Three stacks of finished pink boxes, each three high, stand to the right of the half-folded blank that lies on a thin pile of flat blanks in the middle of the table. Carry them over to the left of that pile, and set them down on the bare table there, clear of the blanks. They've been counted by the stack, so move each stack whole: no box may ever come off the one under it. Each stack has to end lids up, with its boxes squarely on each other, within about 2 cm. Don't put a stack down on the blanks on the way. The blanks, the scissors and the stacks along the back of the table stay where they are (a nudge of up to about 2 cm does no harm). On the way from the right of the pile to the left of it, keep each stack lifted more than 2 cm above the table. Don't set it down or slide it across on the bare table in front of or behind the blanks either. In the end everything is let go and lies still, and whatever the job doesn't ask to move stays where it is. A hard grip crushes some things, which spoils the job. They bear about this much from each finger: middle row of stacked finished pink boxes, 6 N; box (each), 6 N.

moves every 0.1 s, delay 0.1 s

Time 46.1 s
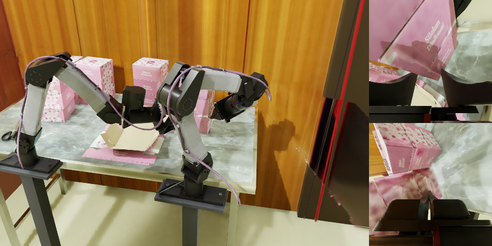C530 R523650521473563573550574454000 L491652525588519544530550419064

R459467503494502507500 L468469483499514499500
R470475503497503506500 L480477481499513499500
R470476504497503506500 L479479482499513498500
R465475505495502507500 L475481484499513499500
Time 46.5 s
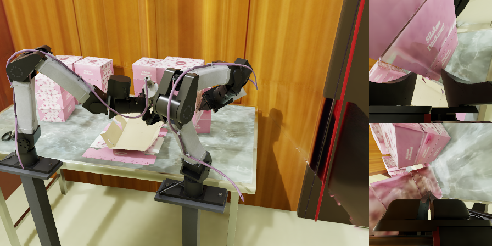C530 R513643522472568568549571449000 L481644527589518542528550418064

R460471507495500507500 L469479485499514500500
R459468510496501506500 L469476487499514499500
R459470511496501506500 L468478488499514499500
R461473511495501506500 L470482487499514499500
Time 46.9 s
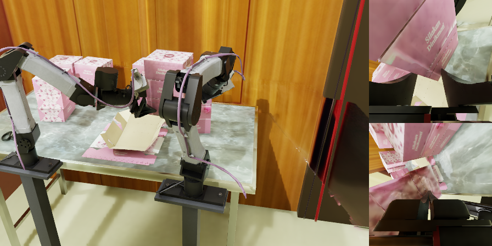C530 R502636524469572562551568447000 L470637530590519540527550417064

R461476513495501507500 L471486488499515500500
R461478515495501506500 L471488490499515500500
R462478515496501505500 L473490489499515500500
R462479516496501505500 L473493489499514500500
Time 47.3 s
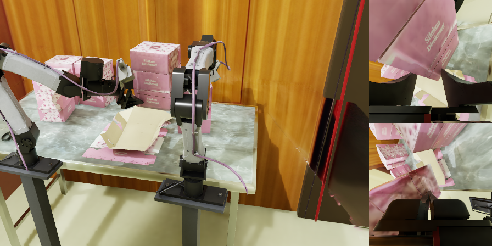C530 R490630529466575556552565445000 L459631535590519539525550417064

R461481518497500505500 L472496489499514501500
R463483517497500505500 L475498488498514501500
R462485518498500504500 L475501489498515501500
R460486520499500503500 L475504490498515500500
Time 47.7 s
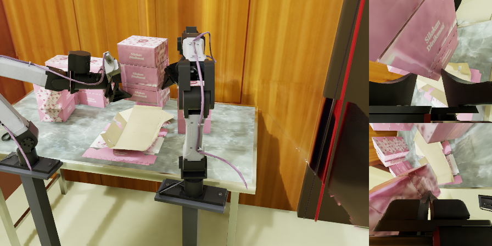C530 R479627534463577551554563444000 L447628541590519538525550417064

R462488519499500503500 L477506488499515501500
R462490521500500503500 L477509488499515501500
R461492523501499503500 L477510489499515500500
R462492522501499503500 L479512487499515500500
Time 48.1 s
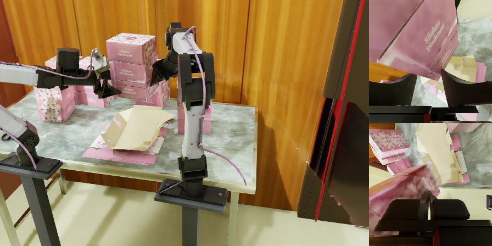C530 R468627540463580547557560444000 L437627547590519539525550417064

R461494522501499503500 L480513487498514500500
R460494523502498503500 L479514488498514500500
R461494522502498503500 L481514487498514500500
R460497523502498503500 L481515487498514500500
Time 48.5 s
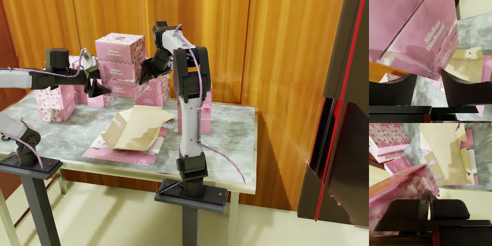C530 R457628547462581544561558446000 L426629552589519540526550418064

R458498523502497502500 L481517488498514500500
R459499521502497502500 L483517486499514500500
R460503520502497503500 L484522486499514500500
R459506519502496503500 L485525486498514499500
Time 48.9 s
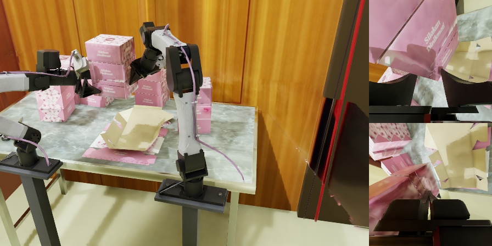C530 R446632553461582541565556449000 L415632558588520543529551419064

R457507519502495503500 L485526487498513499500
R457509519502495503500 L485527487499512498500
R457510517502494504500 L486528487499512498500
R456511516502493504500 L486530488499512498500
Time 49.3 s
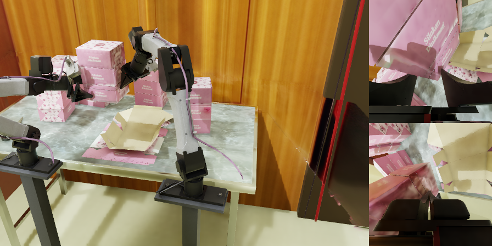C530 R436638559460584537569554451000 L404640563586520546531550419064

R466504511502495504500 L497521483499513498500
R466506509501495504500 L497523483499513497500
R462507509501494505500 L494526485500511497500
R457513509500493505500 L490531486499510497500
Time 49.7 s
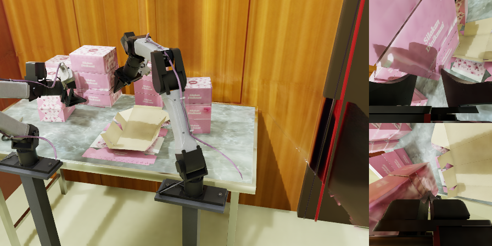C530 R428645564459584534571554455000 L396646567585520550534552421064

R457520508499493505500 L490535486498509497500
R457521507499493505500 L491535486498509496500
R461516505500494505500 L494531485499509496500
R462517505501494505500 L495532485498509496500
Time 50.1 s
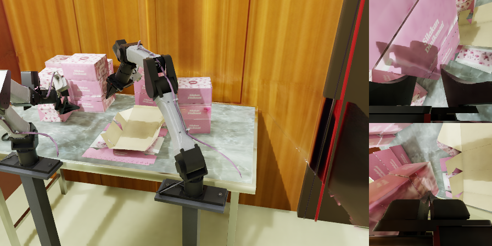C530 R418654568457585530573553457000 L386657570582521554538551423064

R462518505502495505500 L496533485499508496500
R468513503502496504500 L502527483499509496500
R471515503502496504500 L504527482498509495500
R472516505502497505500 L504527484499508495500
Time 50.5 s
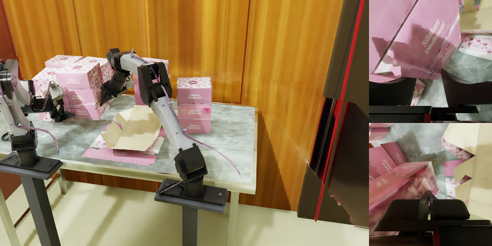C530 R411664571455585527575552460000 L379667572580522556540550423064

R474519505502497505500 L506530484497508494500
R476521504501497504500 L509530483496508494500
R481516505502498504500 L511523486497508495500
R483511506503499504500 L513518487498508495500
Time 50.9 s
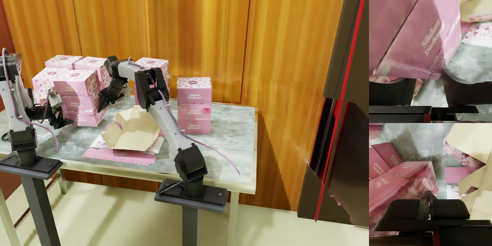C530 R407673573454585526576553461000 L376676574579522558542550424064

R486506506503499504500 L514512488499509495500
R488506504501500503500 L514509488499509495500
R490509503500500502500 L514505488498508495500
R492511503500500501500 L514504487497507495500
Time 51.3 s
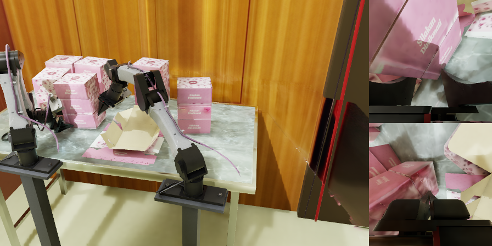C530 R406677575454584527576554462000 L375681576578521558542551425064

R500505506501502499500 L511503489497505496500
R507499509502504498500 L507503492497502498500
R511494512504505498500 L504502493497500499500
R515494514504506497500 L502502495497499499500
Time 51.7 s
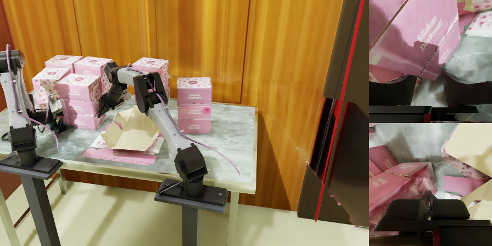C530 R406680575455585526576552462000 L374682576579521558542551425064

R514495512504506497500 L503502494497499499500
R514491511504505497500 L502500492
R514488509504504498500 L500498490498501499500
R514483509505504499500 L498496489
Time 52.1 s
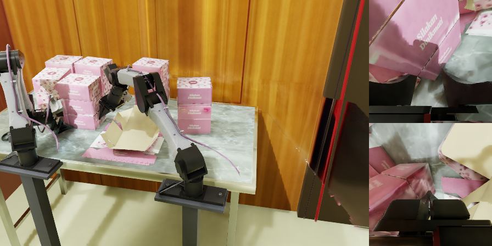C530 R407681575456586526577551461000 L374683576578523559543549424064

R515481508505503499500 L498492491502503500500
R514476509506503500500 L499490492503504500500
R514474511506503500500 L499489493505504500500
R512476511506503500500 L501489496506504500500
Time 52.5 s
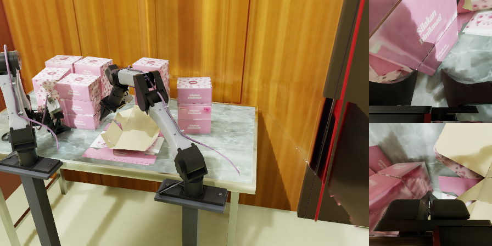C530 R408682573457587525577550461000 L372683573577524558544546423064

R511479511506503500500 L503490497505504500500
R511481510505503500500 L505492497503504499500
R511481511505504500500 L504492497503503499500
R510481511505504500500 L504492497503503499500
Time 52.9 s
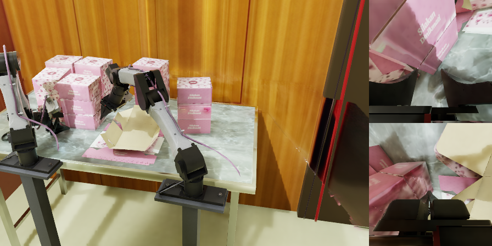C530 R409681573457586525577550461000 L371682573578524558543548423064

R510481511505504500500 L505493497502503498500
R508483510505503500500 L504494497501503499500
R506489507504502500500 L503497497
R503498503 L501497500
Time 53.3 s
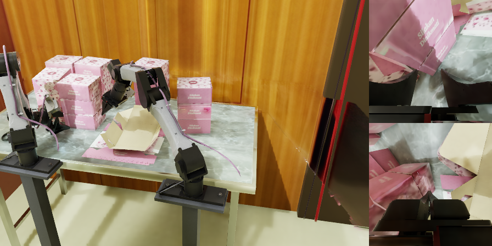C530 R411676576456585530576553462000 L372681572579522557542548423064

R502504500
R501506499
R500505499
R499503500
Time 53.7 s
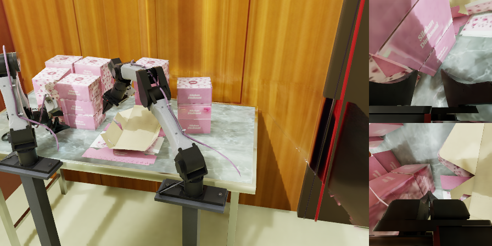C530 R411675576457585531576552462000 L372680572580522556541549423064

hold
hold
hold
hold
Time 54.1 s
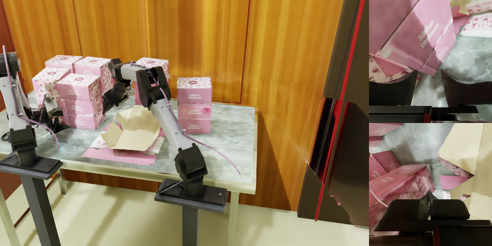C530 R411676576457585531576552462000 L372680572580522556541549423064

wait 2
R501489501502500501500 L497494503507501503500
R504477502503500501500 L494488506514503507500
R510468500505499500500 L486486502515502509500
R515458499507498500500 L481485497514502509500
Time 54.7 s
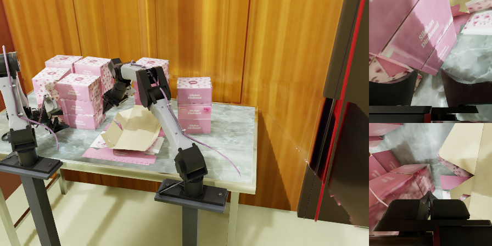C530 R412675576457585531576552462000 L371679573580522557539553425064

R520454497509497498500 L481482492510500507500
R524459492509496496500 L482479490508498507500
R525471488508494494500 L487481489502496504500
R526479486508493492500 L490486489496494502500
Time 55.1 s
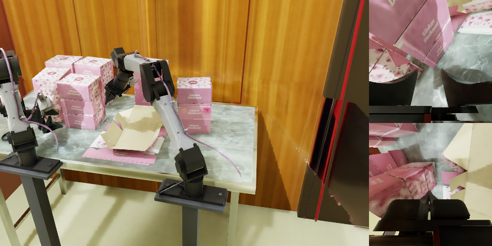C530 R416663576457582537578555470000 L366676567578525558542550424064

R526480485509492492500 L494490488490493499500
R527476485510492493500 L496494486485491498500
R528471483512491494514 L498495486481490498500
R529469482513490494505 L499496485478489497500
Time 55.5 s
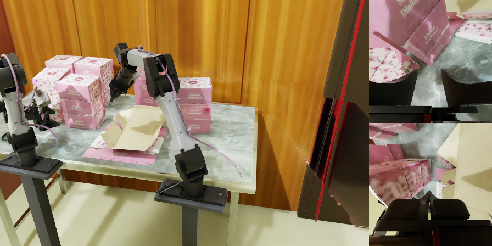C530 R424657571460582540584551480002 L365672562574530560547541422064

R531470479513488494505 L502495484476488498491
R532473477513487494500 L505495484475487499491
R524483483509490496505 L504497490481490500495
R525485481509490496509 L506496490480488500492
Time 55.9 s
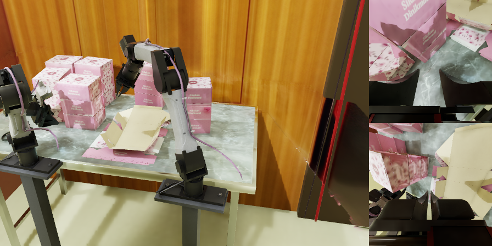C530 R433648565459579546588548497006 L366669557568541561556525421056

R527487478509488496509 L511495487478487500492
R524489479507490497505 L509495489482488500500
R525485480509489498509 L511491492482485500491
R528487476510487498509 L518488492481484499492
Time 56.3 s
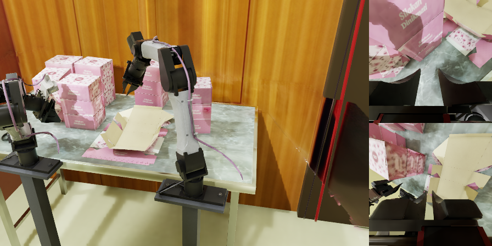C530 R441643560458576550589544509016 L371666553563552558561514422046

R526491476508488497505 L516487493484484499495
R526491477509488497510 L517485496486481496491
R527493476510487498510 L521485497486481494491
R530496475510487497506 L525481499488482493495
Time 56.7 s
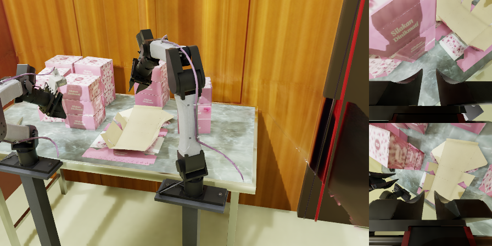C530 R450639555455572553589540522029 L380661549560559554565503424034

R532497475511486497510 L527479503489482493490
R532499474512485497510 L529480505490482492490
R530502475511486497506 L528484506490483492494
R530505475512485497510 L528487507488483493491
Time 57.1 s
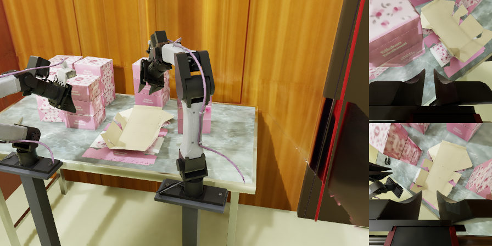C530 R462637548452566557587533536041 L391654547561560552570491429023

R531508476513484497510 L530488507488484493491
R528509477512485497505 L528488508490485494495
R527511478513485496509 L528489508489485495493
R528513479514484496509 L531489509489484495493
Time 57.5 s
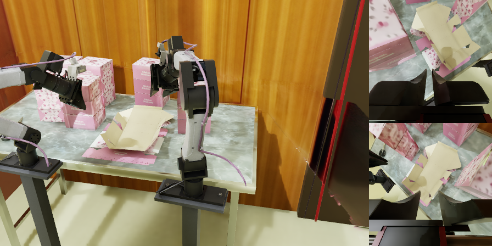C530 R475638543449560561584523548053 L402652547560564549575478437012

R525514481512486496505 L530491509490486496500
R525515483513485496506 L532493510490485496495
R526517484514485495506 L535493511489485497495
R524517485513486496500 L534492511491486497500
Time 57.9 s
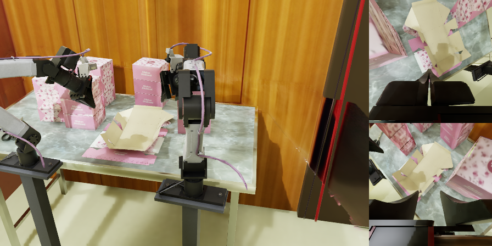C530 R487642539447554565581510558063 L413651547556570544579469448000

R523518487514485496500 L535494511490486497500
R525519490515485496500 L537496511489486497500
R523519490514486496500 L537497510489487498500
R521517493515486496500 L538500510489487498500
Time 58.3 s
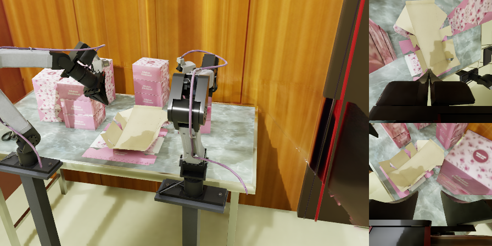C530 R499647537445549568577497564064 L425649550553574540583462460000

R521516495516486496500 L541500511489488498500
R522518497515487496500 L541501511489488498500
R521517499516488496500 L542503511488488498500
R521514502517488496500 L543504512488489498500
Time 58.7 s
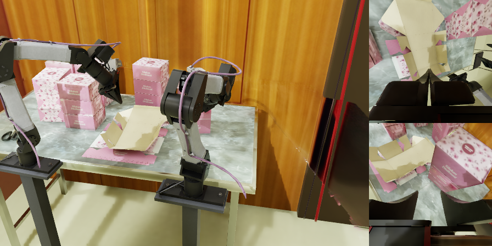C530 R511651538444543571571481567064 L438649553550579535586456474000

R520513502516488497500 L543504512488489498500
R519513504516489497500 L543506513487489497500
R519510507518489497500 L543507513487489496500
R518506509518490497500 L541507514487490496500
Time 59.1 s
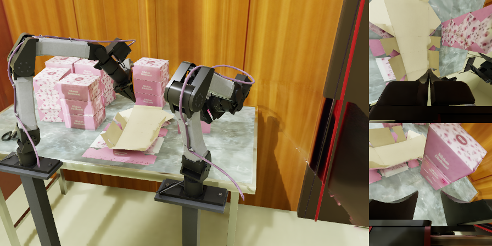C530 R521656539442537573565468569064 L451650558548583530588453489000

R517506511519490496500 L540509515486490497500
R517506513519490496500 L541509517486490496500
R514506512517491497500 L538509516488491496500
R511507511515492499500 L532509514489492496500
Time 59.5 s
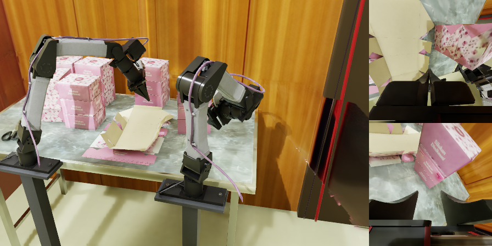C530 R529661543438530573558455568064 L464652563549585522586450503000

R507507509513493500500 L527508513490493496500
R505507508511495501500 L523508513491493497500
R502505506508496502500 L517509512493494498500
R500504504505497504500 L512509512495495499500
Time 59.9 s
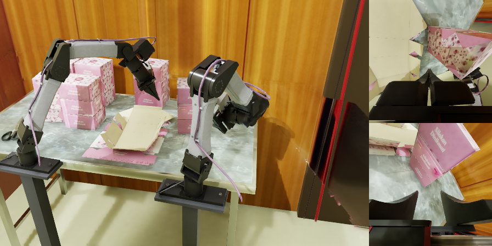C530 R533665546436525572553446566064 L473653565551584516584447512000

R500504503504497504500 L509509510496496500500
R499506502502498505500 L507509510497496501500
R498506502502498505500 L506510510497497501500
R497504501501499506500 L504511509498497501500
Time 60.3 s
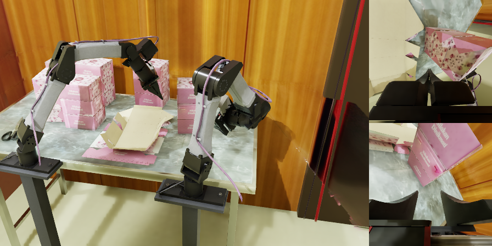C530 R534668548434524572551444565064 L477653567552584514583446515000

R496503499500499506500 L502511508499497501500
R494503498499499506500 L501511506499498502500
R494504498499499506500 L501510506500498502500
R494503498499499506500 L501510505
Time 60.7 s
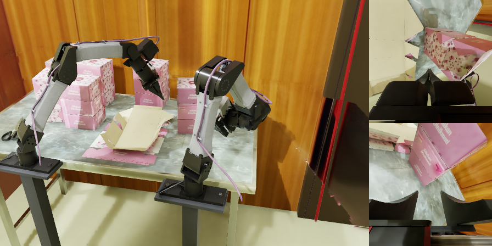C530 R534670548434523571551445566064 L477653568552584513583446516000

R494502498500499506500 L501510505
R495500499500499506500 L500510505
R495500499500499506500 L500509505
R495499499500499506500 L500505504
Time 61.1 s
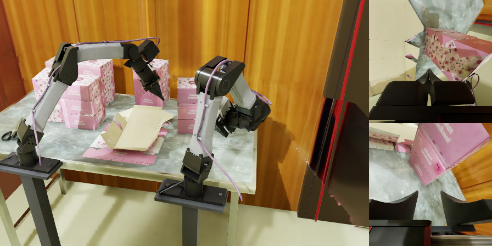C530 R534670548434524571551445566064 L477655568551585513583447516000

R495499499500499506500 L500502503
R496498499500500504500 L500501503
R497498500 L500500503
R497499499 L500500502
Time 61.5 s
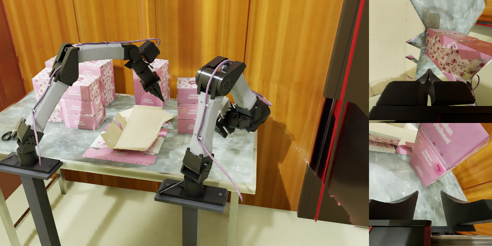C530 R533670548432521571553447566064 L477656568550585513584448517000

R497500498
R498501498
R498501498
R498501498
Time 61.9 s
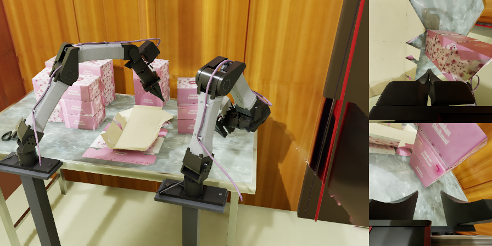C530 R533670548432520571554448566064 L477656569550585514584448517000

R498501498
hold
hold
hold
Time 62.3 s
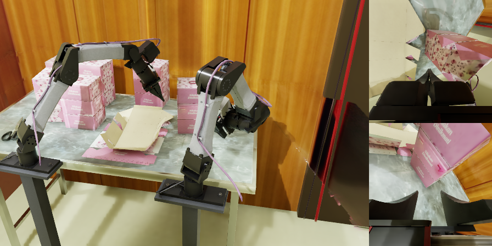C530 R533671547432520571554449567065 L477656569550585514583448517000

hold
hold
hold
hold
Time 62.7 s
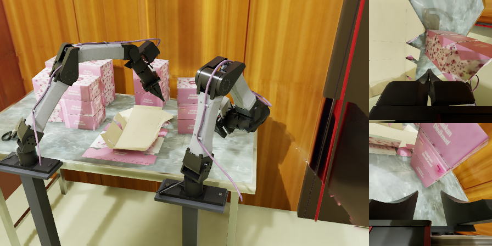C530 R533670547432520571554448566065 L477656569551585514583448517000

hold
R499504507500498500500 L504506501
R497508513499497500500 L509512502499501500500
R496512518499496500500 L512518503
R494515521497495501500 L514520502
R497512516496497502500 L511511500
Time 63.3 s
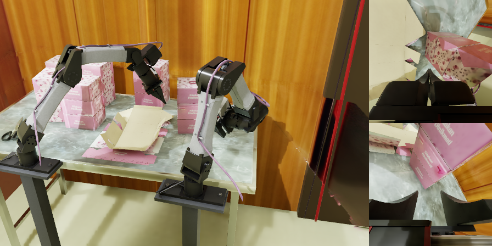C530 R531672550431520569551447567065 L479661570550586513584449518000

R500508511497499501500 L508502498
R502505507 L507495496
R502505505 L507494496
R501506505 L506496496
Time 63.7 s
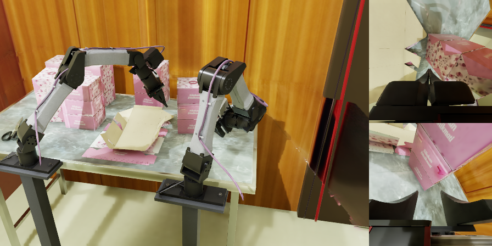C530 R531673552430521568551448569065 L480664571549586513584449518000

R501505505 L506497496
R500505505 L504498497
R501502504 L503499498499501500500
R501501502 L503500497
